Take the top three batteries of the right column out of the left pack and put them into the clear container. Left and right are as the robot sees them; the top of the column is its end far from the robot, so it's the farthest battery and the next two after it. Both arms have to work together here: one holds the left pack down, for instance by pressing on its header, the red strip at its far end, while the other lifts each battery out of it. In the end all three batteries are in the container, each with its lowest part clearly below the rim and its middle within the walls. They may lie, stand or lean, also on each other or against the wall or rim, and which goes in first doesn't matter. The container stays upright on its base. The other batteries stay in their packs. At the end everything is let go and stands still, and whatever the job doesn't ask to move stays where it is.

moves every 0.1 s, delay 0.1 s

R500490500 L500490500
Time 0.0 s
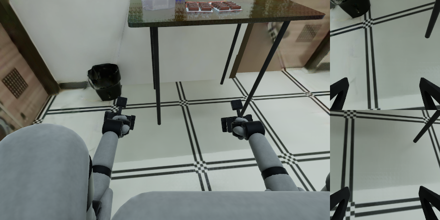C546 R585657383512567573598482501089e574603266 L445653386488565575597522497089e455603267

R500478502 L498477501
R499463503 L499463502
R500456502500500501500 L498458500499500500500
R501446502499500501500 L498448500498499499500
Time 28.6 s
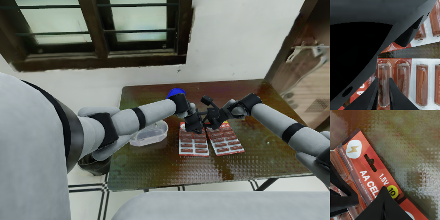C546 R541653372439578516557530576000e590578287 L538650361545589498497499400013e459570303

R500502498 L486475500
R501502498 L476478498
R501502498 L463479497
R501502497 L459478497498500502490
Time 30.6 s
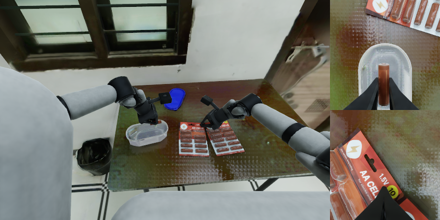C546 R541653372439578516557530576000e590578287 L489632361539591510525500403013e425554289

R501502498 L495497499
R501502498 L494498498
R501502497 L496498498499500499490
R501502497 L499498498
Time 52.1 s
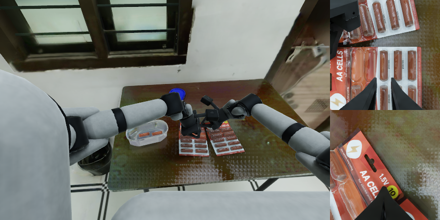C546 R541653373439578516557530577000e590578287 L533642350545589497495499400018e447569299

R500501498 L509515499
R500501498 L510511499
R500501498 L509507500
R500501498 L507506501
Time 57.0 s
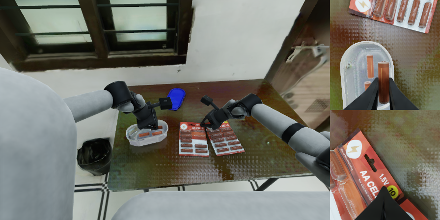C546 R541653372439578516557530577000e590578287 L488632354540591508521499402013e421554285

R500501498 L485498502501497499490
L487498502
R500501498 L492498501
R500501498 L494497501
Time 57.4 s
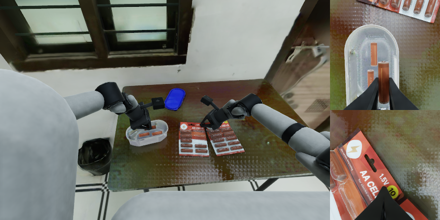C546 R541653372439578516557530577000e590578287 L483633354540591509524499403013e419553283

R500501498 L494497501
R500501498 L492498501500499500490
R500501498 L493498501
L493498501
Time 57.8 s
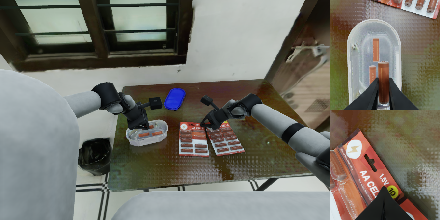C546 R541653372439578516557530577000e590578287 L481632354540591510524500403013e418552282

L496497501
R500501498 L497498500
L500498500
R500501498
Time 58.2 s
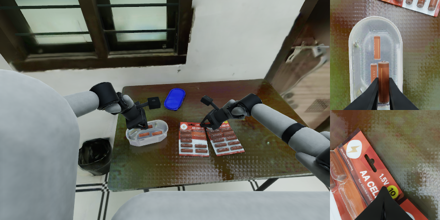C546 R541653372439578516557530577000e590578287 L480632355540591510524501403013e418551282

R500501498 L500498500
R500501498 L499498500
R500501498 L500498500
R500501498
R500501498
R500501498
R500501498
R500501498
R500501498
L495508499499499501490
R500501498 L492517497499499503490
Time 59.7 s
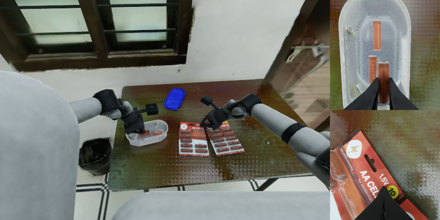C546 R541653372439578516557530577000e590578287 L477643354534594508525499403013e420556283

R497493504 L501520499
R497492505 L501516500
R496490506 L504508501501501500514
R496489508 L503503501501501501505
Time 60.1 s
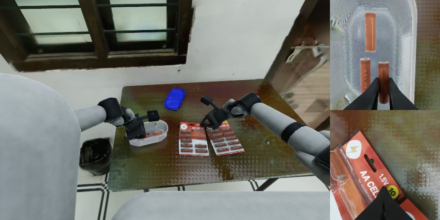C546 R541653372440578515558531576000e590578287 L476649353534594507525498403013e421559283

R496485508 L502501501
R496482508
R497478508 L501493500
R497474510503499501500 L501485500
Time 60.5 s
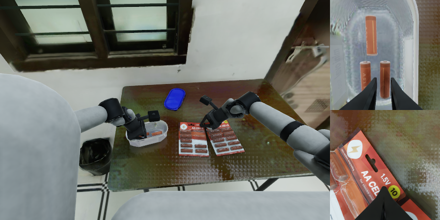C546 R540652372440579513558532575000e590577288 L477649354534594507525499403018e421559283

R503470510503499501500 L501475499
R506468509503500501500 L501467499
R512471506503500501540 L500466496501502496500
R515476506503500501540 L500470494502503493500
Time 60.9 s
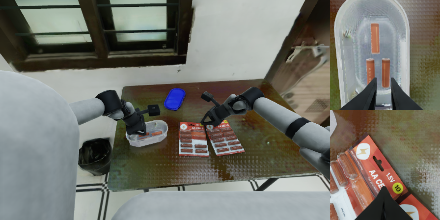C546 R542646371439578513557532576008e593575287 L478638353536593508524499403018e419554282

R515480506502500500532 L497478496502502494500
R511481505502499500511 L499484493501502495522
R506480506503499501500 L503485491501503494522
R507481507503500501500 L502487490501503494513
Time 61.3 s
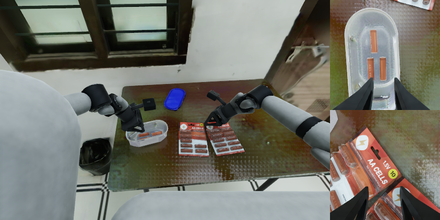C546 R547644370440579513558532575040e596573285 L477630351544589509521499402037e415548278

R506483507503500501500 L500491491501502495500
R503484507503499501500 L501495493501502496500
R502483507503499502500 L502495494501502498500
R503483507503499502500 L502495494501501498500
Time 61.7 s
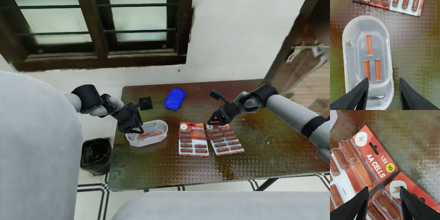C546 R550643369440579513558532575040e598572284 L476628349549587509518499402038e413545275

R504482508503499501500 L503494493
R504483507503499501500 L502495493501501498500
R501483507503500501500 L502496495
R500485508503500501500 L502499497
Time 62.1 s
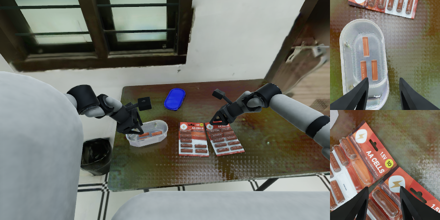C546 R552641369440579513558532575040e599571284 L476626347551586508517499401038e412544273

R498486509503499501500 L503500499
R498487508503499501500 L503500499
R498487508503500501500 L503499499
R498487508503500501500 L503499499
R499487508503499501500 L503499499
R498487508503499501500 L503500499
R499487509503500501500 L503499500
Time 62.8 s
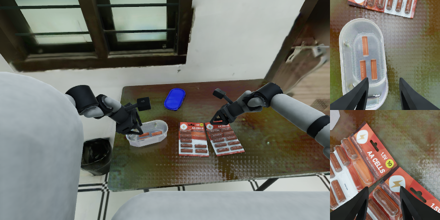C546 R552641369440579513558532575040e600571283 L476625347551585509517500401038e412543273

R498487509503500501500 L502500499
R499487509503500501500 L502500499
R498487508503499501500 L502500499
R498487508503499501500 L502500499
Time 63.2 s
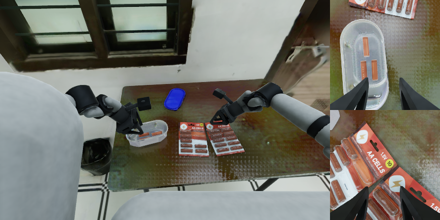C546 R552641369440579513558532575040e600571283 L476625347551585509517500401038e412543273

R498487509503500501500 L502500499
R498486509503500501500 L502500499
R498487508503499501500
R498487508503499501500
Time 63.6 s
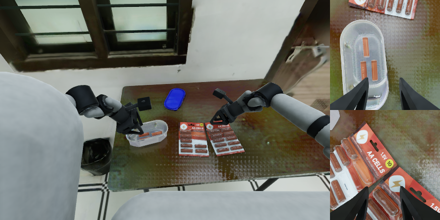C546 R552641369440579513558532575040e600571283 L477625347551585509517500401038e412543273

R498487509503500501500
R498486509503500501500
R498487508503499501500
R498487508503499501500
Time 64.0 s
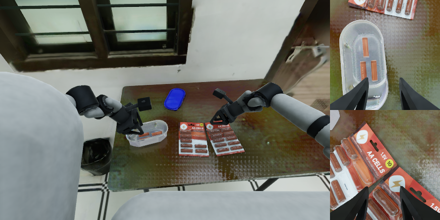C546 R552641369440579513558532575040e600571283 L477626347551585509517500401038e412543273

R498487508503500501500
R498487509503500501500
R499487508503499501500
R498487508503499501500
R498487509503500501500
R498487509503500501500
R498487509503499501500
R498487508503499501500
done
